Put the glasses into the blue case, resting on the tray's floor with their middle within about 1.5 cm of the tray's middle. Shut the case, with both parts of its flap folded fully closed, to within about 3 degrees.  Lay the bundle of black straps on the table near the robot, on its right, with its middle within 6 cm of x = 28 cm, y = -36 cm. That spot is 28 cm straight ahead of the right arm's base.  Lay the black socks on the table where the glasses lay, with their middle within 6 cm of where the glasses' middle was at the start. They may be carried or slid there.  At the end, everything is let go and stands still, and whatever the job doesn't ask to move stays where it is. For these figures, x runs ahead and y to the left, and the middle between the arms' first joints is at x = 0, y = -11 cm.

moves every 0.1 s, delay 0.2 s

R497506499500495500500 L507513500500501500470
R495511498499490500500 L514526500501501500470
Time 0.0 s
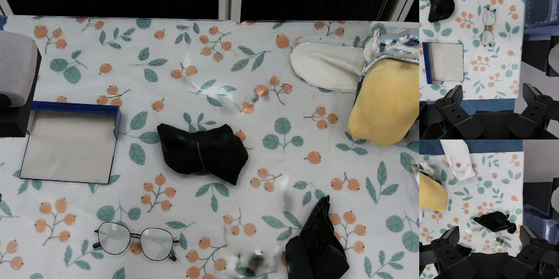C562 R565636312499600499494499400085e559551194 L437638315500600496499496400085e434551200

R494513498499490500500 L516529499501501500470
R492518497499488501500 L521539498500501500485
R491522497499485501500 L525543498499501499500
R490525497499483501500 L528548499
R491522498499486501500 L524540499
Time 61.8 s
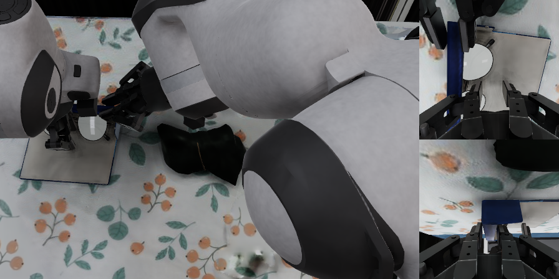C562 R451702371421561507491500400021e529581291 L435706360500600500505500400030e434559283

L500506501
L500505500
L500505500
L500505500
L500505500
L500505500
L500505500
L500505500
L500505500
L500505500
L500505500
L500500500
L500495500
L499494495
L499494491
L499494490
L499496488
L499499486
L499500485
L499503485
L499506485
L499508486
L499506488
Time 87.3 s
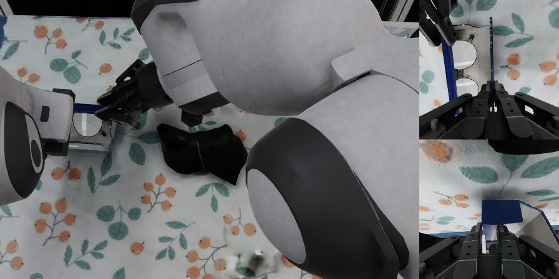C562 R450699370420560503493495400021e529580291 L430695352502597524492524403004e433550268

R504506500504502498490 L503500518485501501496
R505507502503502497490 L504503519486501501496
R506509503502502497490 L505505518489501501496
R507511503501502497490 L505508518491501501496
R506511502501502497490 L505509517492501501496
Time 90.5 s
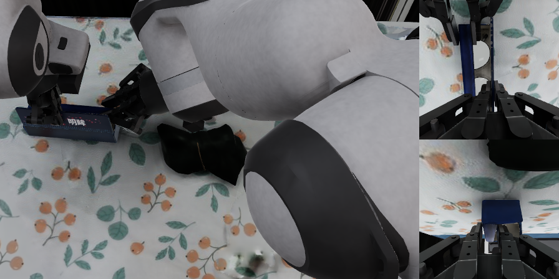C562 R451702370422562508490500400021e529580291 L432694363500600494491494401004e436555278

R500500498 L500503501
R500495497 L502502501
R502491498 L503502500
R503487498 L503502500
R504483498 L503502500
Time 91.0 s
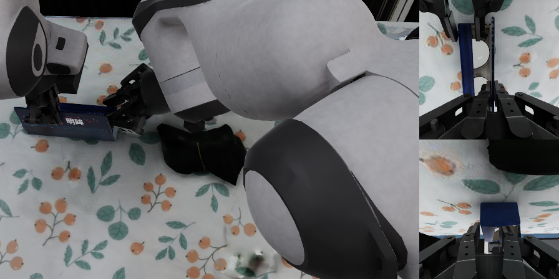C562 R451702371421561508490500400028e529580291 L431695363500600495491495401004e436556278

R506478497 L503502500
R509473497 L503502500
R514466497 L503502500
R518459496 L503502499
R526450494 L503502498
R532443493 L503502497
R532445493 L503502496
R534452494501497497500 L503502495
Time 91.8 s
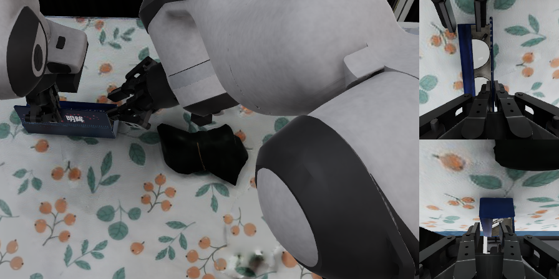C562 R455697371421561507492501400029e531577289 L431695365499600497492497400004e436556278

R534460494503493493500 L503502496
R533469494504489489500 L504502496
R531475495505486487500 L504502497
R530480496507485486500 L503502497
R529483497508485486500 L503502497
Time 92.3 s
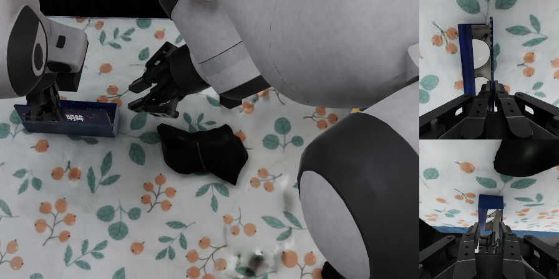C562 R467688369426568501504505400029e536568284 L431695365499600497492497400004e436556278

R529484497508485485500 L504502496
R528484496508484485500 L504502496
R528484496508484485500 L503502496
R528483497509484485500 L503502496
R528483498509484485500 L503502496
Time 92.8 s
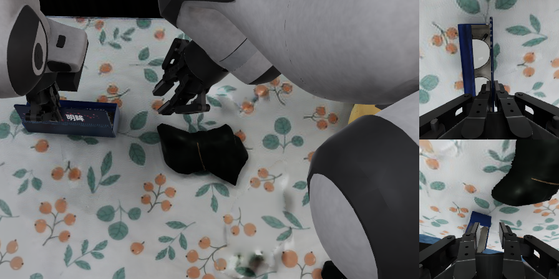C562 R478689367442581491530511405029e537566282 L431695365499600496492496400004e436556278

R528483497510484485500 L503502496
R528483497510484485500 L502502496
R529483497510483485500 L502502497
R529483498511483486500 L501502497
R528484499511483486500 L501502497
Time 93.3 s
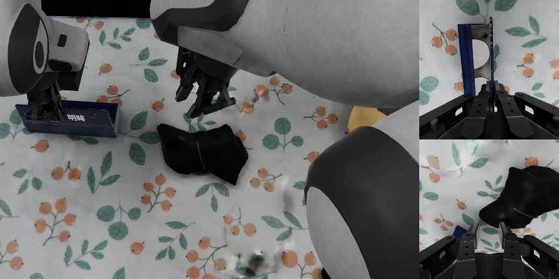C562 R489690366463592488554510416029e536564279 L432695365500600496491496400004e436556279

R527485499512482486500 L501502497
R525487500513482486500 L501502497
R522490500513482487500 L501502497
R520492500513482487500 L501502497
R518498501511485490500 L501502497
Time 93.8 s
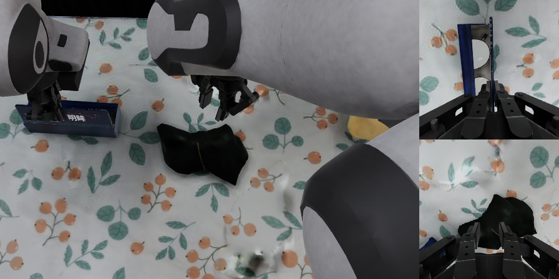C562 R500691364486599490575504434029e535562276 L432695365500600496491496400004e436556279

R517502501509489493500 L501501497
R514502502507493496500 L501501497
R510503505506497499500 L501501497
R506503507505499500500 L501502497
R502503509505500501500 L501502497
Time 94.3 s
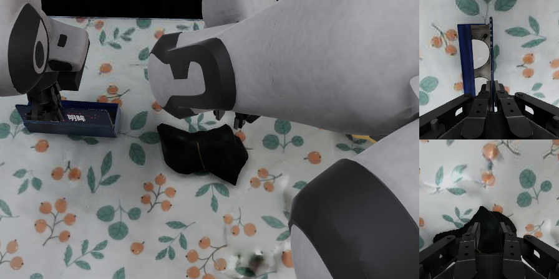C562 R506696362500600495585498447029e533562275 L432695365500600496491496400004e436556279

R500502510505500501500 L501501497
R499502511505500501500 L501501497
R499501510505501501500 L501501497
R498501510505501502500 L501501497
R498500510504501502500 L501501497
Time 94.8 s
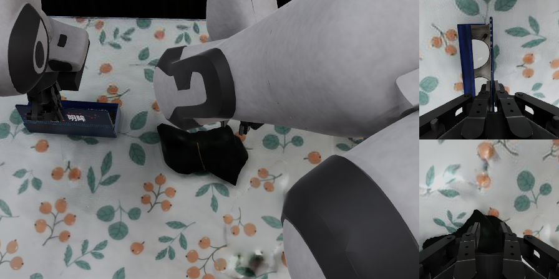C562 R508700361501600496586497449029e532563276 L432695365500600496491496400004e436556279

R497498510504501502500 L501501497
R496495510504501502500 L501502497
R495492511504501503500 L501501497
R495491511504501503500 L501501497
R495491511504501503500 L501501497
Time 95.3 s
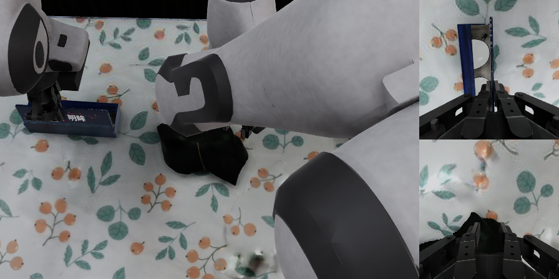C562 R509703361502600496586496449029e532564277 L432695365500600496491496400004e436556279

R495491511504501503500 L501501497
R495491509504501503500 L501501497
R496492506502501502500 L501501497
R497493502 L501501497
R498494500 L501501497
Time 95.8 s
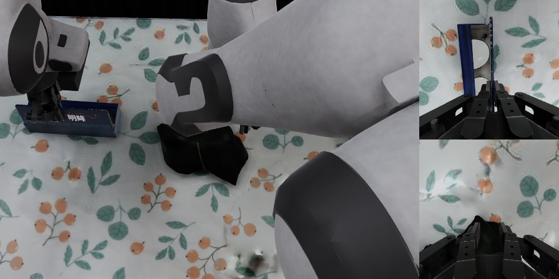C562 R508702364501600499586499449029e532564277 L432695365500600496491496400004e436556279

R498496498 L501501497
R499497497 L501501497
R500499497 L501501497
R501500496 L501501497
R501501496 L501501497
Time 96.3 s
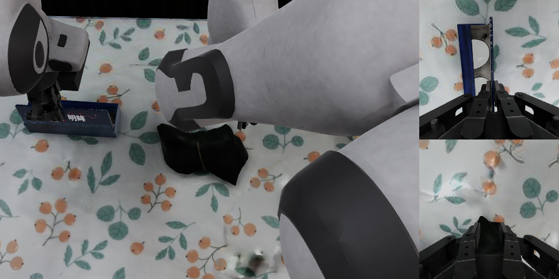C562 R507700365500600501586501448029e532564277 L432695365500600496491496400004e436556279

R501501497 L501501497
R501500497 L501501497
R501500498 L501501497
L501501497
L501501497
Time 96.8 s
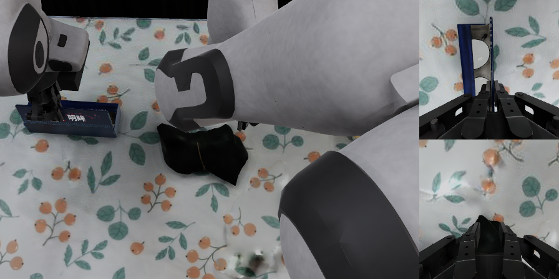C562 R507700364500600500586500448029e532564277 L432695365500600496491496400004e436556279

L501501497
L501501497
L501501497
R500507500500501500540 L501501497500501500526
R500516500500501500540 L501501497500501500526
R500523501500501500540 L504497499500500500526
R500529503501501500540 L505492502500500500516
R498532503502500500530 L504485506
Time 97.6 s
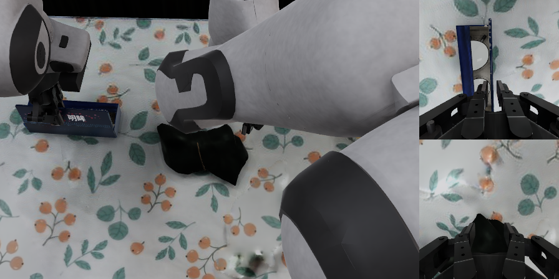C562 R508701363500600499585500448049e532564277 L433696364500600495491495401020e436556279

R496533502502500499516 L503479509
R491527495 L503476511502498501500
R487520489 L504475511502497501500
R483513484 L503477513502497501500
R481509480502500500500 L502479515503498501500
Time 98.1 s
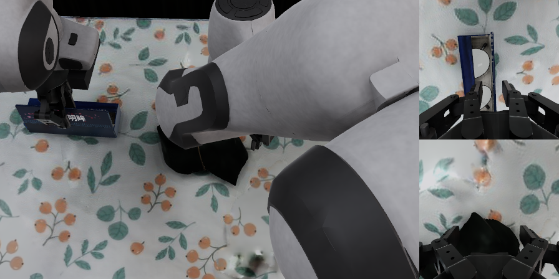C562 R507708360500600498585499448085e531566279 L436695365501600493490493401029e437557279

R478506472 L500483517503498501500
R476505464 L499488519504498501500
R475504457502500499500 L498494520505498501500
R474503454 L498499522506498501500
R481503464 L497500520506498501500
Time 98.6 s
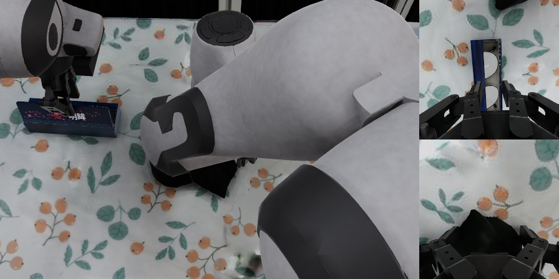C562 R500710352499600498586500449084e529565276 L438692369501600495490495401029e437557280

R482503465 L497502520507498501500
R482503465 L497504520508498501500
R486503472 L497501518507498501500
R483503468 L497500517506498501500
R481503465 L497499517505498500500
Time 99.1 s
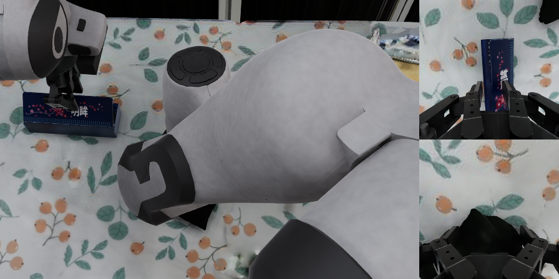C562 R492710338499600498586500449084e527562270 L438695373501600499490499401029e437559283

R485504471 L497496516504498500500
R484504470 L496494514504497500500
R486504473 L496492512504497500500
R488504477 L496491510504497500500
R489503479 L496490510504498500500
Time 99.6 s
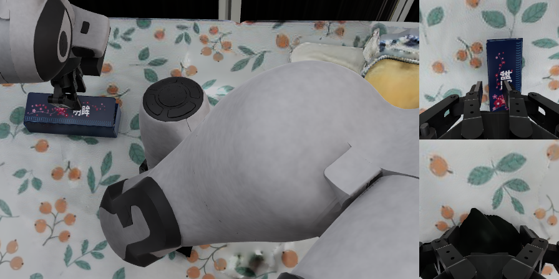C562 R485710327499600498586500449084e525560265 L439698376501600500490500401029e438561285

R490503482 L496490509504498500500
R491504484 L496491507503498500500
R492504487 L496493504
R493504489 L497495501
R494503490 L498496499
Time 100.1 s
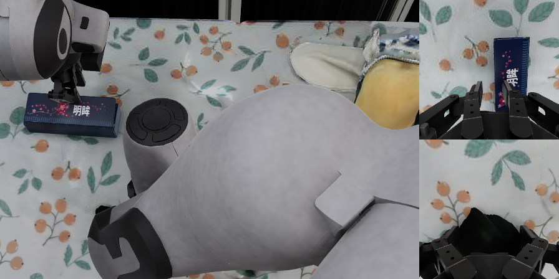C562 R481710320499600498586500448084e524559262 L438697378501600503491503400029e438561285

R494503490 L500497497
R494503490 L501497497
R494503491 L502497497
R495503494 L502498497
R497504496 L502499496
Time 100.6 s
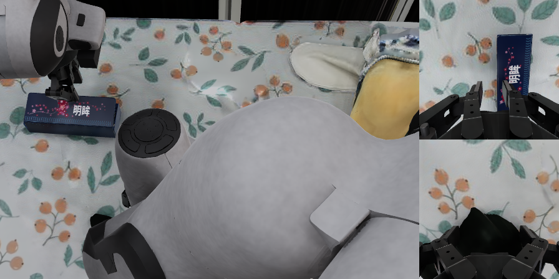C562 R479710316499600498585500448084e524558261 L437696379501600504492504400029e437561285

R498504498 L501500496
R498503499 L501501496
R498503499 L500500497
R498503499
R498503499
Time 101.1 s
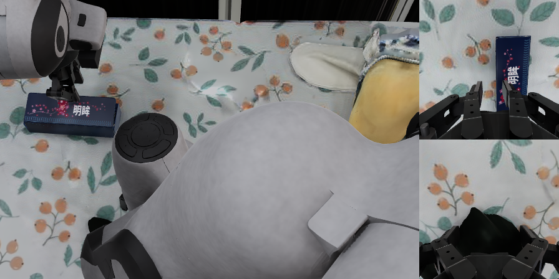C562 R479710315499600498586500448084e524558260 L438696378501600504492504400029e438560285

R499503499
R500503500
R501503502
R502503503
R502503503
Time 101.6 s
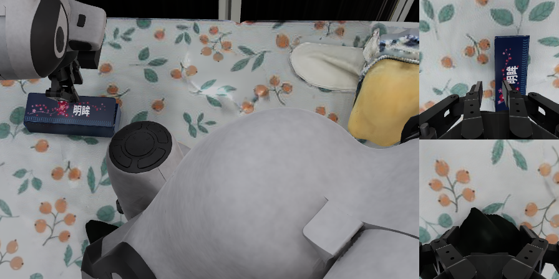C562 R478710314499600500586500449084e523558260 L438695378501600504492504400029e438560284

R502503503
R505498509 L500503501
R509493516 L500506502
R511485521 L500509503500501500500
R511476523 L500512505
R509463523 L500512505
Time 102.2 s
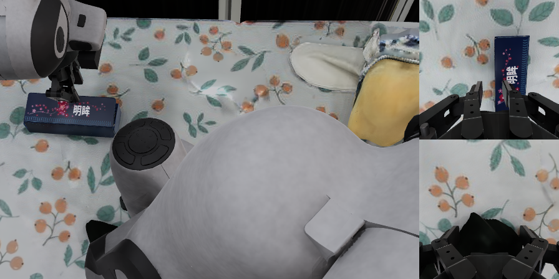C562 R480710317500600501585500448084e524558260 L438695378501600504492504400029e438560284

R508451523 L500513506
R505450519498498502500 L500512506
R506447518498498502500 L500512507
R507446518498498502500 L500512507
R507452516499498502500 L500512508
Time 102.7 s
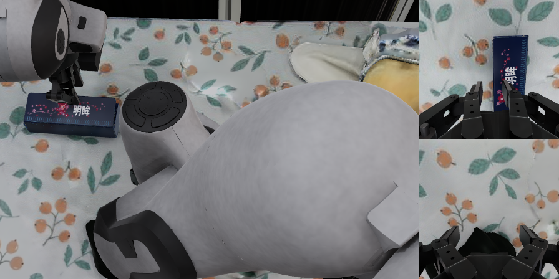C562 R484701324502600501585499447084e529555258 L438696377501600503492503400029e438561285

R508452517499498502500 L500512508
R509451517499498502500 L500513508
R507461512498497501500 L500513509
R504472508498497501500 L500514509
R502482504499497501500 L500514509
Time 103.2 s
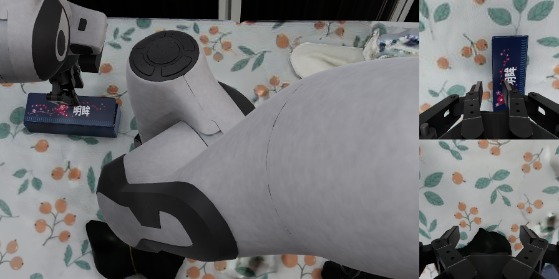C562 R487686330501600501584500446084e538550254 L438697377501600503492503400029e438561285

R501488502499497501500 L500514509
R501490502499497501500 L500514509
R501490502499497501500 L501513509
R500490502499497501500 L501513509
R499491502 L501513509
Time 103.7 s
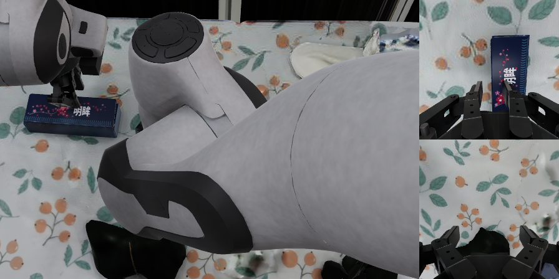C562 R488683331501600501585500447084e540549253 L437699377500600503492503400029e438561286

R498494500 L501512509
R498497499 L501511509
R498500498 L501511510
R499502498 L501510510
R500503499 L501509509
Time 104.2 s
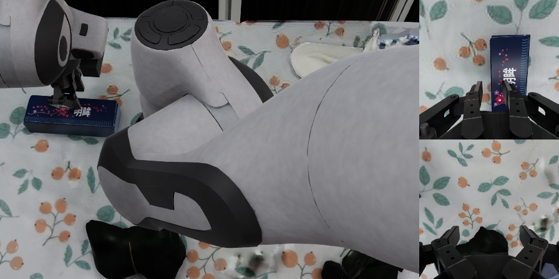C562 R488680332500600500586500449084e542548252 L437700377500600503492503400029e438562287

R500503499 L501507508
R500502500 L501507506
R500502500 L501507505
R500502500 L501503504
R500502500 L501499504
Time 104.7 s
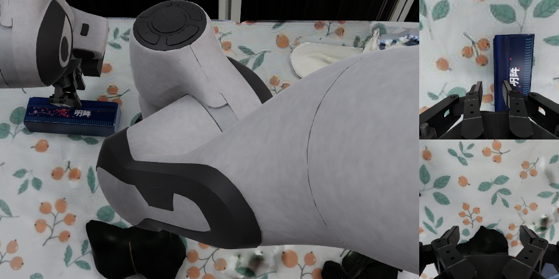C562 R488680331500600500586500449084e542548252 L437700378500600504491504400029e438563287

R500502499 L501494503
R500502499 L500490503
R500502500 L500480500
L499470497
L497460493
L494451489
